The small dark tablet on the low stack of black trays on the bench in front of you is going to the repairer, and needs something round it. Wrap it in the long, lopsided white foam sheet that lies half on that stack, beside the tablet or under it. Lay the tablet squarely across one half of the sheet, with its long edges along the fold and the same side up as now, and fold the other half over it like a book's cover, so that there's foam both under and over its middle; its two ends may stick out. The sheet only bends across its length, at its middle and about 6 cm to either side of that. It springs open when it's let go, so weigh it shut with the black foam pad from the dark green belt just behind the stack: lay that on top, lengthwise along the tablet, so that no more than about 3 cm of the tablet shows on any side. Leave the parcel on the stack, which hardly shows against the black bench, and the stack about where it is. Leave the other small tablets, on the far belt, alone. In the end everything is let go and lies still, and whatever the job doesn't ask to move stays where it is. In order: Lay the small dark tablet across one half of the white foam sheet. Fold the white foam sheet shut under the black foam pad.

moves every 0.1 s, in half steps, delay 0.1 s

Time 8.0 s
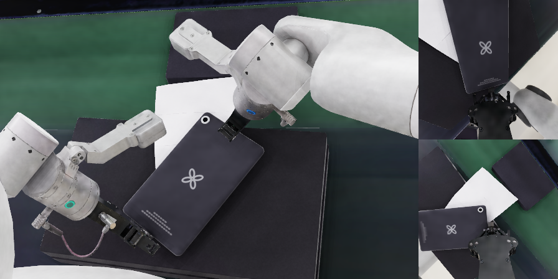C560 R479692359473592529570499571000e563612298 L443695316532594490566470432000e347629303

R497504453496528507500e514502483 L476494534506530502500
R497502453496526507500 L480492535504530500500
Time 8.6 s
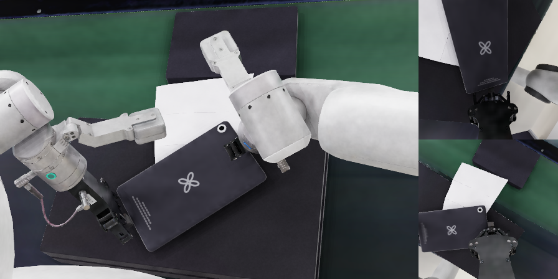C560 R484693350483591538591500541000e567615293 L435695322525595479539471412000e348614310

R483502449496526507500 L494490532503532499500
R481502448496526507500 L497492531504532498500e529432533
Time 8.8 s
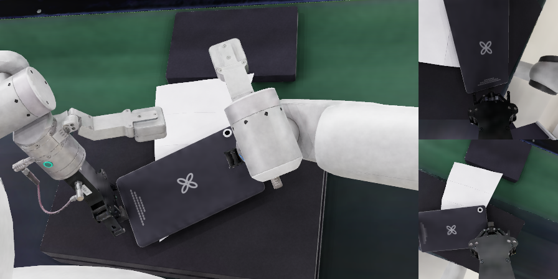C560 R485693346488591540596500529000e567616293 L433695325521595477528471408000e350609313

R479502448498528506500 L498492529504534498500e536428533
R473502449497526508500 L497492531503536499500
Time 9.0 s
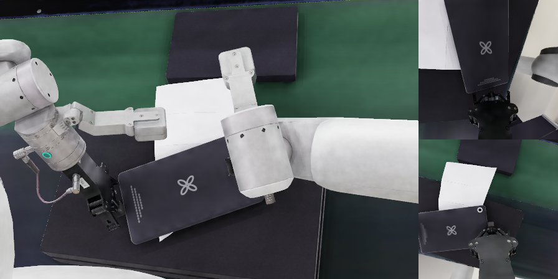C560 R486693342493591541599501517000e566618293 L432695328519595475517471406000e352603316

R470502450497524508500 L501494529503534499500
R469506459500518507500 L505500522503526499500
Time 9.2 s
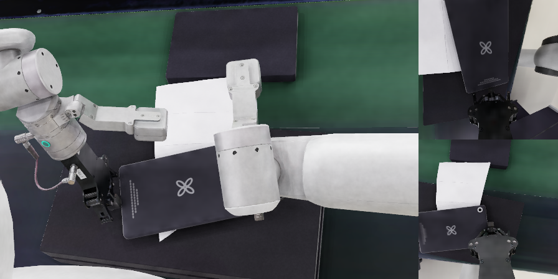C560 R486694338497591541600501505000e565620293 L430695330515595473506472404000e356598318

R468512468500512507500e478498526 L507506514501520498500
R472514477498504506500e483484527 L511508505500512496500
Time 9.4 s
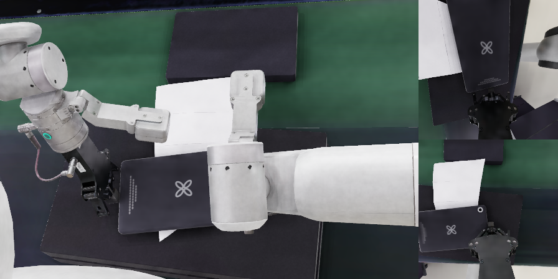C560 R485696335500591541600502496000e564621295 L429696333512595473499473404000e358596320

R473504497501496506500 L513508499500506496500
R474504500501494506500 L514510497
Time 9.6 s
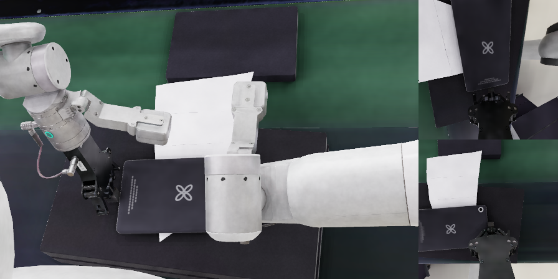C560 R485697333501591540600502494000e562620297 L429697333511595473496473404000e359596321

R477506499501494506500 L514510497
R484504499503494507500e498478511 L507504497
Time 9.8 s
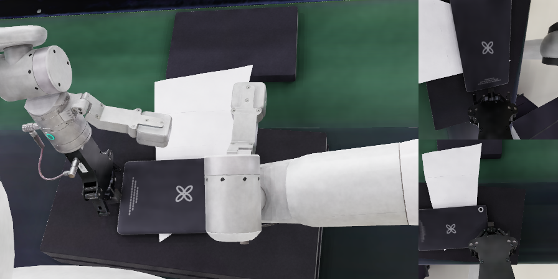C560 R485698333501591540600501494000e562620297 L429698334511595473496473404000e360597321

R491498496501496506500e502470508 L502498497
R495494497500496504500 L497496498
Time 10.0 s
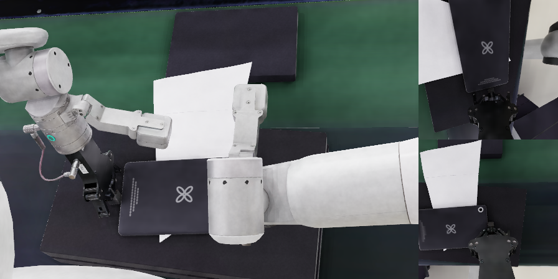C560 R485699333500591541600503495000e562618298 L429699333512595472495473404000e359597321

R501496498 L494496498
R510498499 L490498501
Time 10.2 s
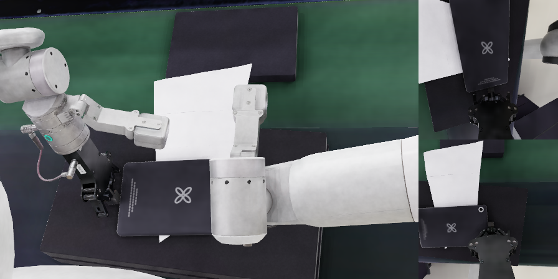C560 R484699333498591541600504496000e563616298 L428699333513595472494473404000e359597320

R514498500e509476496 L486500500
R509498501e503474502 L489500498
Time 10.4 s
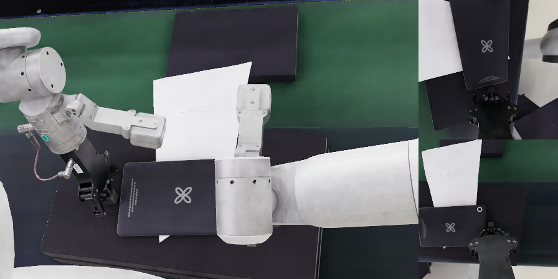C560 R486699332498591540600504496000e564615297 L427699334513595472494473404000e358597320

R504496505 L497500498
hold
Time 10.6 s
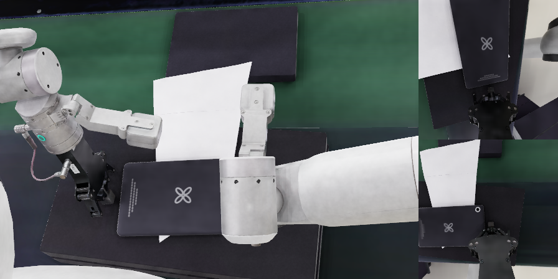C560 R487699333498591541600504496000e564613297 L426699334513595472494473404000e357596319

hold
hold
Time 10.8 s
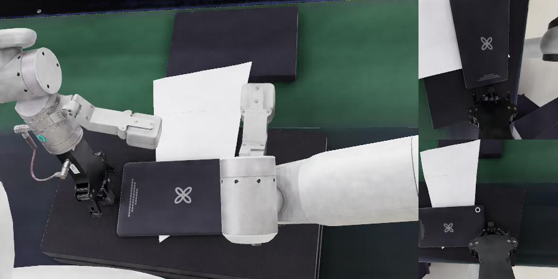C560 R487699333498591541600504496000e564613297 L426699334513595472494473404000e357596319

R502488501502498504500 L499490502500494496500
R504476505505498508500 L495478504501488491500
R513472513509498513500 L494474513502478485500
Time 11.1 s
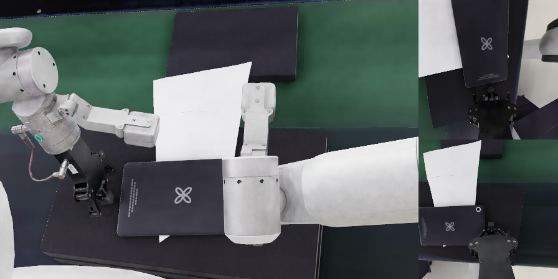C560 R487697333495591541600506497000e566612295 L426697334516595473496473404000e355596318

R520472520511496516500 L498474518503474481500
R537478524510498518500 L502480523502472478500
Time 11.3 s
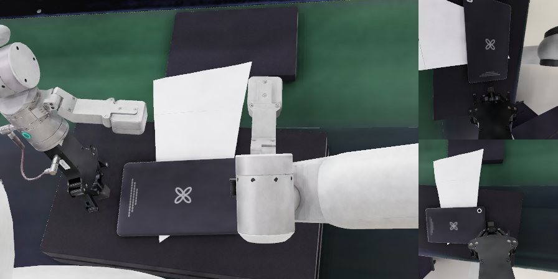C560 R487694334489589544599512499000e570610290 L425694335524594475503474404000e351597314

R547484527510498521500 L505486525502470475500
R557488534510498521500 L503490528502470475500
